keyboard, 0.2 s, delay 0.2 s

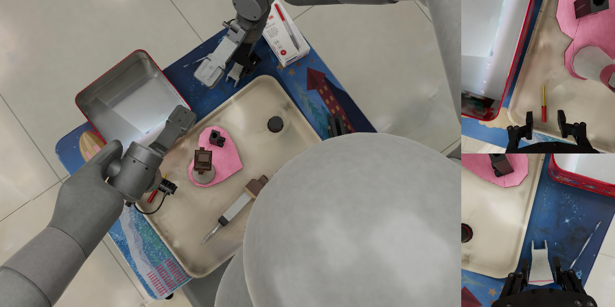R 11 1167 373, -15 97 -21, -83 -1 56, 33. L -151 1169 133, 1 100 8, 87 3 -49, 35. Camera 1241, 0 99 16, 100 0 0

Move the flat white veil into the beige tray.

R> x1 L> a2 f5 w1 k1 e1 j1
